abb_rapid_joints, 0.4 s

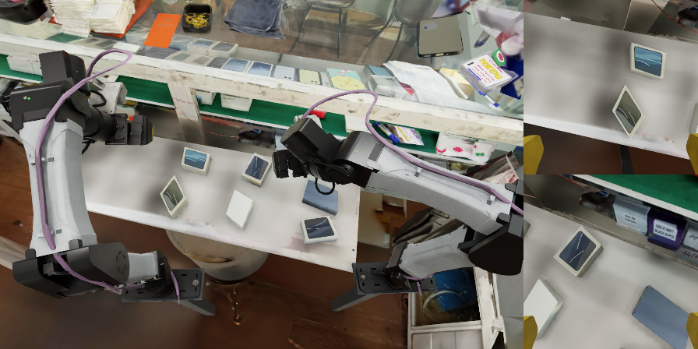R joints 57 81 76 -53 25 39, 247 -58 245, 61 17 -77, 20 -98 -6, 94. L joints 12 77 97 -83 6 12, 277 351 320, 46 -1 -89, -3 -100 0, 94. Camera -141 41 849, 50 0 -87, -3 -100 -1
T_ROB_R: MoveAbsJ [56.8,81.1,75.9,-53.1,24.9,39.3], vmax, fine, tool0;
T_ROB_R: g_MoveTo 94.4;
T_ROB_L: MoveAbsJ [11.9,76.9,96.6,-82.5,5.9,12.3], vmax, fine, tool0;
T_ROB_L: g_MoveTo 94.4;

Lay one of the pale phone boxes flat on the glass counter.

T_ROB_R: MoveAbsJ [63.1,87.3,75.0,-43.0,30.8,41.9], vmax, fine, tool0;
